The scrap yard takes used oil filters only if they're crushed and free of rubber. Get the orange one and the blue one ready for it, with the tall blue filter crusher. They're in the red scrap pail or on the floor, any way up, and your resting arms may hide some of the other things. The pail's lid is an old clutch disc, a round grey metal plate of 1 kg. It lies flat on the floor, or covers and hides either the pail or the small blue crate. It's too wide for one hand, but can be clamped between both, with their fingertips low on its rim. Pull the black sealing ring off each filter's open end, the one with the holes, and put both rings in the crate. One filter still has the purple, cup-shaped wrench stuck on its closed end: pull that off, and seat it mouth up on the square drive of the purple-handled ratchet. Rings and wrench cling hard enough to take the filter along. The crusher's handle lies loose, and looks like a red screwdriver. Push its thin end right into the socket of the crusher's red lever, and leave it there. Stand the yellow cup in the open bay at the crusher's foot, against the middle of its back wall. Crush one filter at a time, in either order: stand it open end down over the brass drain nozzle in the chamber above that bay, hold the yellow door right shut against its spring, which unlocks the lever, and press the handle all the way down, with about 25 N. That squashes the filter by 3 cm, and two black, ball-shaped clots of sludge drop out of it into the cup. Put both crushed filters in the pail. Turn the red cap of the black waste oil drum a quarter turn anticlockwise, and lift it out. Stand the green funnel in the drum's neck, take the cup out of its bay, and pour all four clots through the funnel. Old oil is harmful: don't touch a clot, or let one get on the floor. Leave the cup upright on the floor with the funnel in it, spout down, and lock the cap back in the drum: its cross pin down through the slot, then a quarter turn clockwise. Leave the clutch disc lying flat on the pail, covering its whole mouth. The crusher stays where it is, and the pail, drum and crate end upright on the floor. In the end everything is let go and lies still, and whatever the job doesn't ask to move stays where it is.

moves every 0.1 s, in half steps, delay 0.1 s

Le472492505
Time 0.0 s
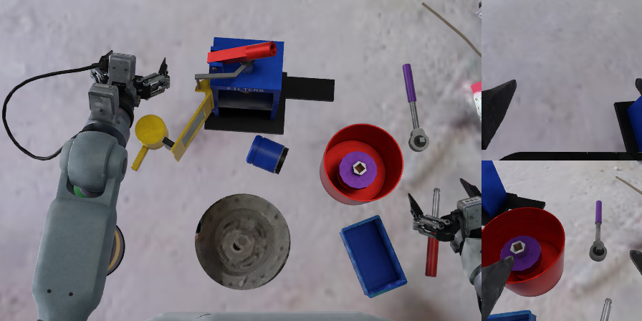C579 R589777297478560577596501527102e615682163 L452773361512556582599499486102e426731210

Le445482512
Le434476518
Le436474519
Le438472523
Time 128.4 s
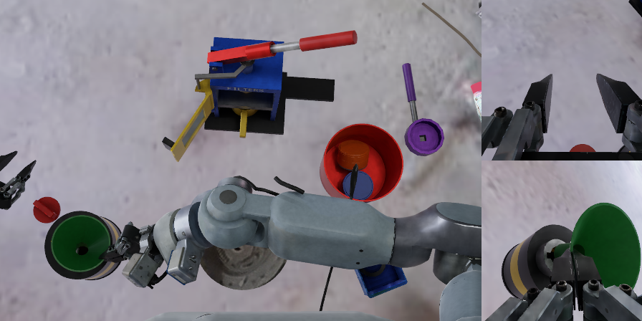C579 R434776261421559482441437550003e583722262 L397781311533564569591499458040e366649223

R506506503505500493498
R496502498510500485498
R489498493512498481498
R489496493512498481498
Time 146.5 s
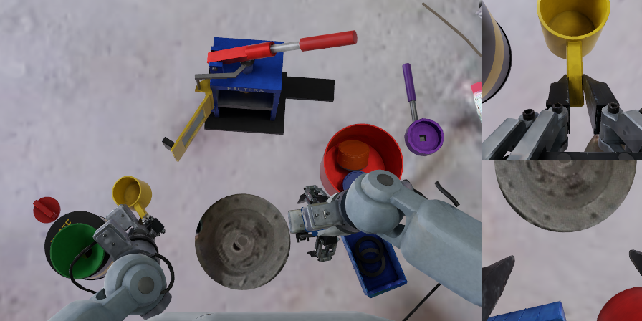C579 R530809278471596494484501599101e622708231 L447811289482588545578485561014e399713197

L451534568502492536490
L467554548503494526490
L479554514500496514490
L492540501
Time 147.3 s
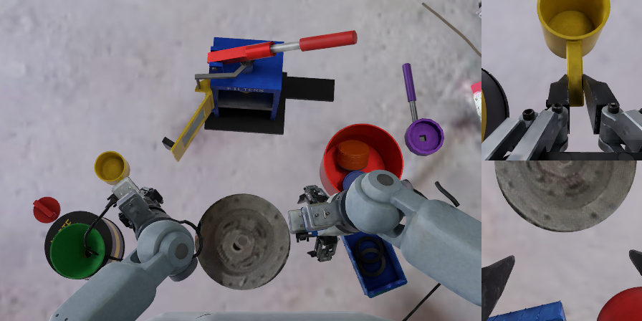C579 R530809278471596494484501599101e622708231 L439821300463581545576499564014e411724206

L498502496
L498502496
L498502496
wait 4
L500500496500500500527
L498498496500500500527
L500498500500500500521
L502496504500500500507
L508486499
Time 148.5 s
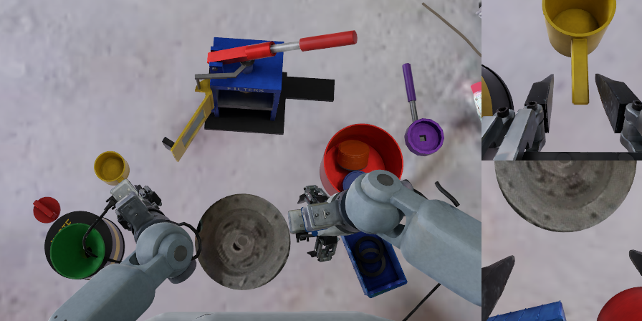C579 R530809278471596494484501599101e622708231 L439821299463581545576500564038e410723205

L513474494
L522444485504506500490
L526418479506510499490
L521388492514520498493
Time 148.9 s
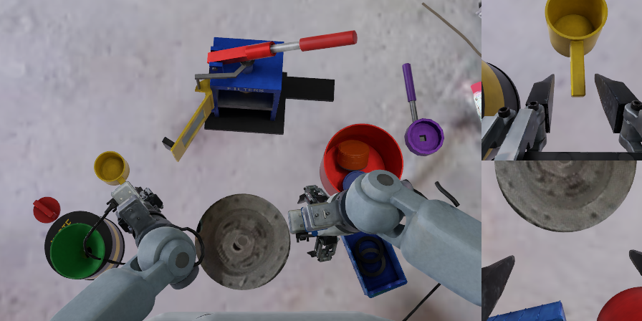C579 R530809278471596494484501599101e622708231 L441812296463580547578499562032e405719202

L511368507520528498500
L505360506522534500500
L506358503522536502500
L506382463521540512500
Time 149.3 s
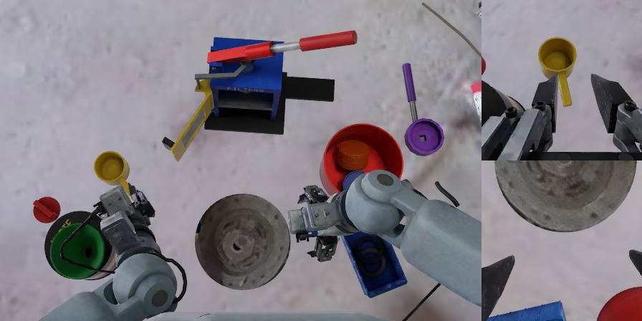C579 R530809278471596494484501599101e622708231 L441788297474573563589493545030e392707198

L504402431521542522500
L505468381502540532500
L499508365490534539500
L493528364475532545500
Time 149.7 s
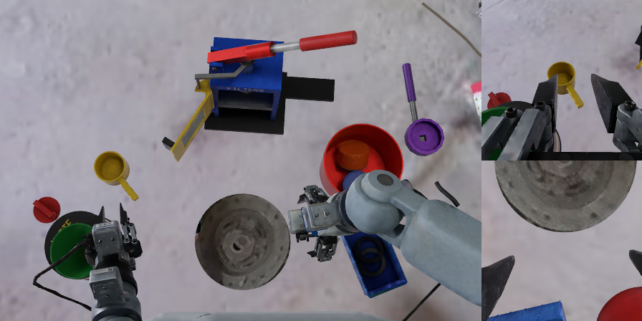C579 R530809278471596494484501599101e622708231 L441773279481561577598513514030e379687194

L488528375467530548500
L488514413469536544500
L487508437468540540500
L484498468474538535500
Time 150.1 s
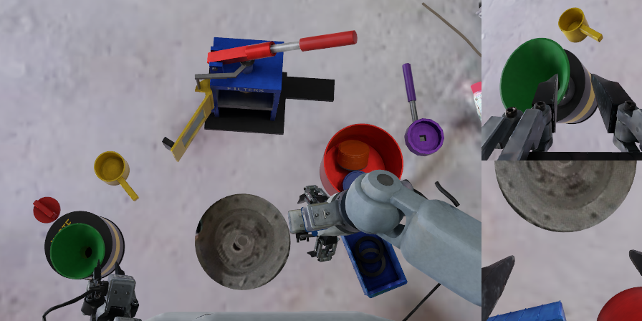C579 R530809278471596494484501599101e622708231 L437778259477571567587546481030e377681193

L488496481477534529500
L493496495484524518500
L496496502491514509500
L500496504496506504500
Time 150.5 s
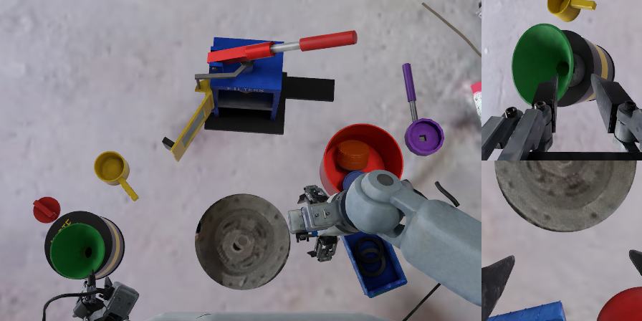C579 R530809278471596494484501599101e622708231 L434778255478576561573554459030e374676197

L502496504e501498492
L502496504
L502498502
L502498504
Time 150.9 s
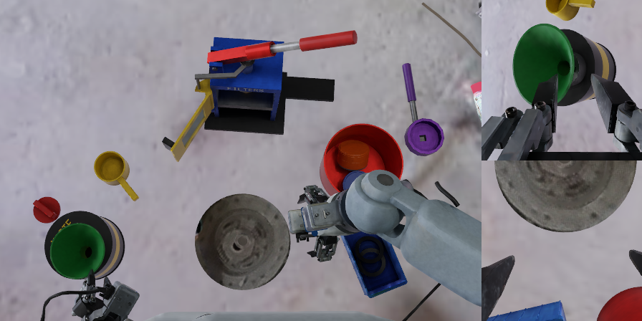C579 R530809278471596494484501599101e622708231 L434777255477576561573555458030e373676197

L502498504
L502498504
L500498504
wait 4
L495516513
L491530525
L485538530
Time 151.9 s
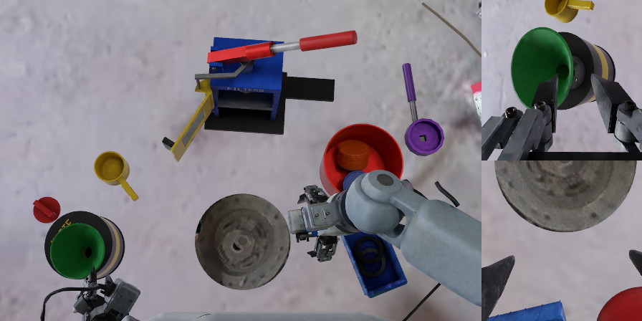C579 R530809278471596494484501599101e622708231 L434779257478576561573554458030e374677197

L485538530502500500500
L490524517500500500470
L494508505500500500470
L500502498500500500481
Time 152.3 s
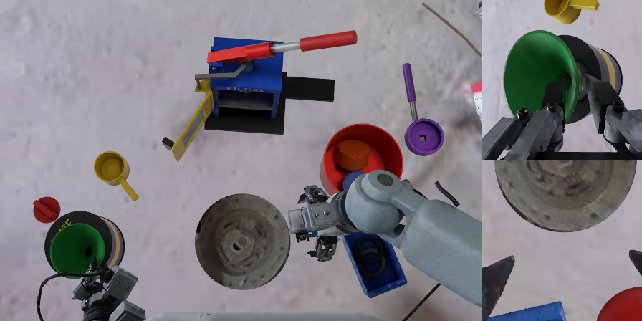C579 R530809278471596494484501599101e622708231 L433785262479576561573554459002e374679198

hold
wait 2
L500482498
L500462498
L500450500e483468524
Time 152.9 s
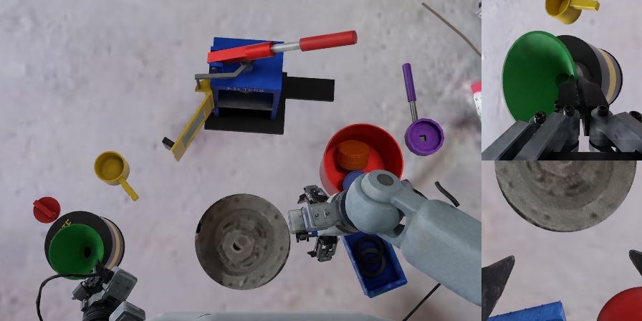C579 R530809278471596494484501599101e622708231 L432782262478576561573554459003e374678199

L502450500e483468526
L502450502
L504450502
L504468500
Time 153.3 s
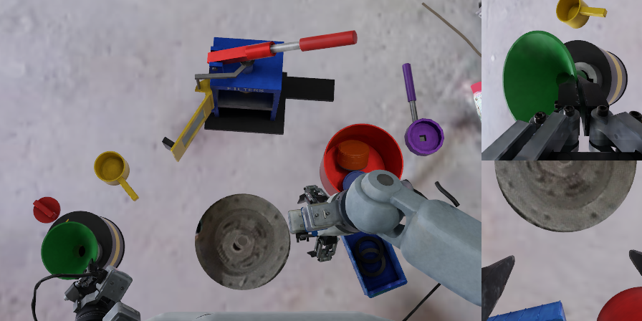C579 R530809278471596494484501599101e622708231 L432771262478576561573555459003e371672203

L504488500
hold
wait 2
L500498520504502498498
L502498538510504497498
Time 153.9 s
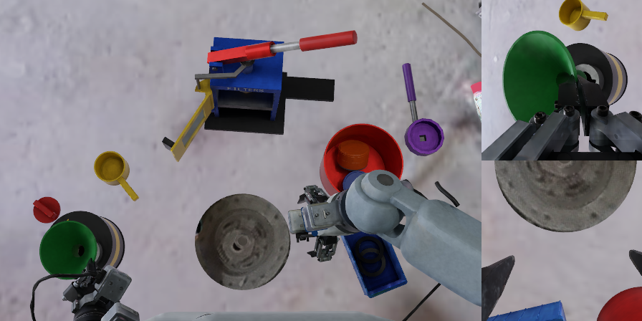C579 R530809278471596494484501599101e622708231 L433770263479576562573554458003e370671205

L503504584518512502498
L507516614521520508498
L502536629515526512498
L502556625504530516498
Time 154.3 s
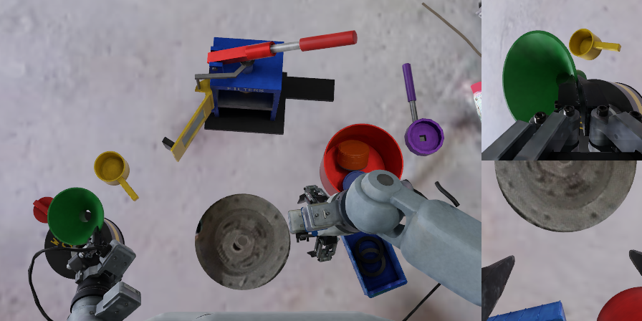C579 R530809278471596494484501599101e622708231 L435774282487568572565561454003e371675208

L497570619491532513498
L498580611483530506498e501524566
L493584583484522504498e508532555
L492586557490514503498
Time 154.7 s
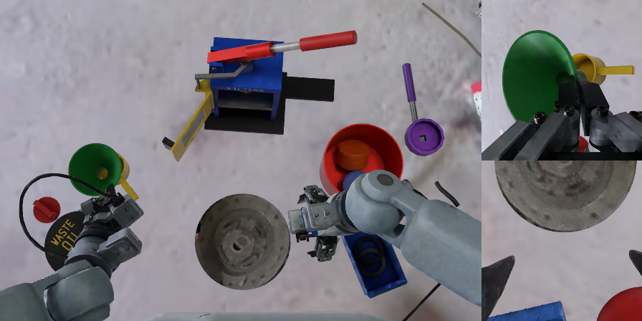C579 R530809278471596494484501599101e622708231 L436790303498575566550558436003e373683215

L497594523494506501498
L493592509
L494570499
L496546496
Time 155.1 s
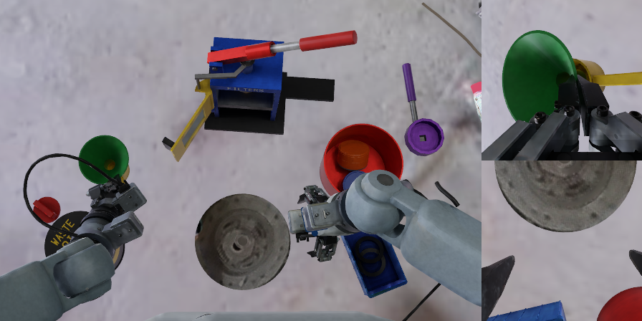C579 R530809278471596494484501599101e622708231 L436805306500576565548556433003e376691218

L498518502e504508514
L500506502e500500514
L500500504
hold
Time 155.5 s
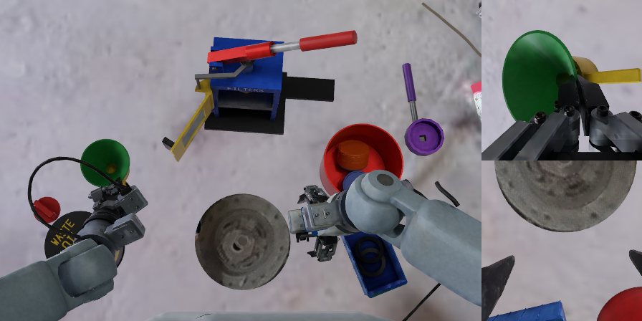C579 R530809278471596494484501599101e622708231 L436809306500577564548556433003e378693220

hold
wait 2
L500500500500500500528
L500500500500500500528
L500500500500500500521
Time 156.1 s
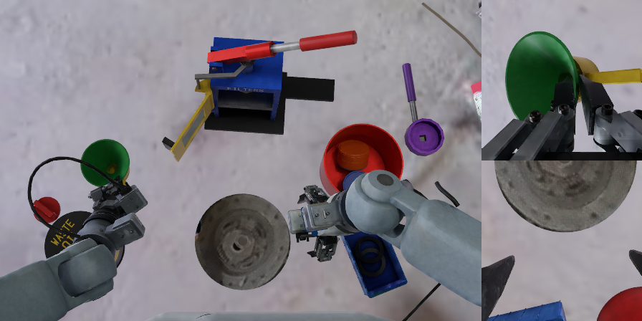C579 R530809278471596494484501599101e622708231 L436809306500576564548557433023e378693220

L500500500500500500506
L501490492
L500480484
L494462462499490494511
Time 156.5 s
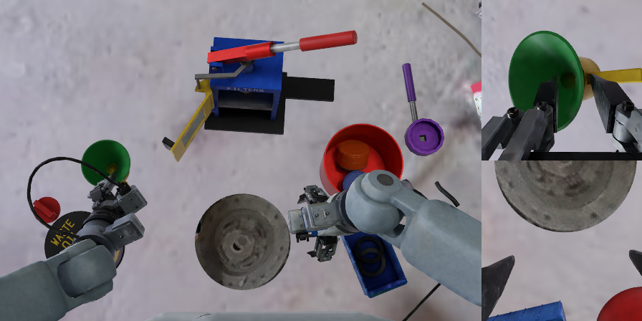C579 R530809278471596494484501599101e622708231 L436807305500576565548557433029e376691219

L486448451499480488511
L475458459500462480507e482462484
L465474472499446472500e490476485
L456484483497442472500
